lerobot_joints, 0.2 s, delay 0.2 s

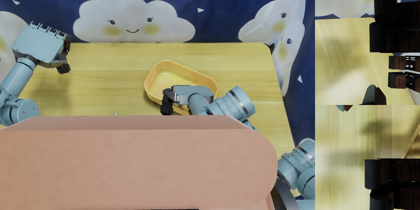R joints 134 -97 -127 -90 -5 92 38, 346 -85 72, -63 17 -76, -67 38 64, 140, tips -77 -43 123, -121 -198 98, -99 -215 89, -14 -81 61, 5 -92 52. L joints -31 106 -117 120 -13 -88 31, 508 274 167, 2 15 -99, 100 9 4, 21, tips -72 82 101, -70 109 105, -48 122 106, -12 82 60, 8 91 52. Camera 8 -14 846, 44 -2 -90, -1 -100 1
{"right_j1.pos": 133.8, "right_j2.pos": -96.5, "right_j3.pos": -127.2, "right_j4.pos": -90.3, "right_j5.pos": -4.8, "right_j6.pos": 91.7, "right_j7.pos": 38.2, "right_grip.pos": 97, "right_thumb_x.pos": -77.3, "right_thumb_y.pos": -42.9, "right_thumb_z.pos": 123.5, "right_index_x.pos": -121.4, "right_index_y.pos": -198.1, "right_index_z.pos": 97.6, "right_middle_x.pos": -99.1, "right_middle_y.pos": -214.9, "right_middle_z.pos": 88.8, "right_ring_x.pos": -14.1, "right_ring_y.pos": -81.3, "right_ring_z.pos": 61.3, "right_little_x.pos": 5.3, "right_little_y.pos": -91.7, "right_little_z.pos": 51.6, "left_j1.pos": -31.3, "left_j2.pos": 105.8, "left_j3.pos": -117.0, "left_j4.pos": 120.5, "left_j5.pos": -13.2, "left_j6.pos": -87.6, "left_j7.pos": 30.6, "left_grip.pos": 14, "left_thumb_x.pos": -72.1, "left_thumb_y.pos": 82.0, "left_thumb_z.pos": 100.6, "left_index_x.pos": -70.0, "left_index_y.pos": 109.4, "left_index_z.pos": 105.4, "left_middle_x.pos": -48.1, "left_middle_y.pos": 122.3, "left_middle_z.pos": 106.0, "left_ring_x.pos": -12.1, "left_ring_y.pos": 81.8, "left_ring_z.pos": 59.6, "left_little_x.pos": 8.3, "left_little_y.pos": 91.3, "left_little_z.pos": 51.9}

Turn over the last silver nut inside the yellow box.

{"right_j1.pos": 134.5, "right_j2.pos": -96.8, "right_j3.pos": -126.9, "right_j4.pos": -89.1, "right_j5.pos": -4.5, "right_j6.pos": 91.7, "right_j7.pos": 38.1, "right_grip.pos": 100, "right_thumb_x.pos": -76.9, "right_thumb_y.pos": -43.6, "right_thumb_z.pos": 123.3, "right_index_x.pos": -120.9, "right_index_y.pos": -197.2, "right_index_z.pos": 98.4, "right_middle_x.pos": -98.7, "right_middle_y.pos": -214.4, "right_middle_z.pos": 89.3, "right_ring_x.pos": -14.1, "right_ring_y.pos": -81.4, "right_ring_z.pos": 61.6, "right_little_x.pos": 5.4, "right_little_y.pos": -91.8, "right_little_z.pos": 51.9, "left_j1.pos": -31.3, "left_j2.pos": 105.8, "left_j3.pos": -117.0, "left_j4.pos": 120.5, "left_j5.pos": -13.2, "left_j6.pos": -87.6, "left_j7.pos": 30.6, "left_grip.pos": 15, "left_thumb_x.pos": -72.3, "left_thumb_y.pos": 82.3, "left_thumb_z.pos": 100.3, "left_index_x.pos": -69.8, "left_index_y.pos": 108.9, "left_index_z.pos": 105.1, "left_middle_x.pos": -48.1, "left_middle_y.pos": 122.2, "left_middle_z.pos": 106.0, "left_ring_x.pos": -12.1, "left_ring_y.pos": 82.1, "left_ring_z.pos": 60.2, "left_little_x.pos": 8.3, "left_little_y.pos": 91.3, "left_little_z.pos": 52.1}
